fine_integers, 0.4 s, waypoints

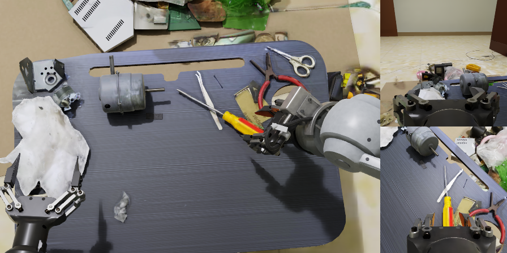R 453 -137 66, 32 37 -87, 79 -61 3, 49. L 412 213 114, 94 -14 -30, -14 -99 3, 97. Camera 161 -4 1137, 27 -2 -96, -8 -100 0
45345,-13674,6638,-25624,-12700,-6889,4878,41223,21294,11392,24441,-1470,17944,9660

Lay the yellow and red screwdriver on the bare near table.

45381,-13269,5626,-25473,-13570,-5744,4765,41223,21294,11392,24441,-1470,17944,9660
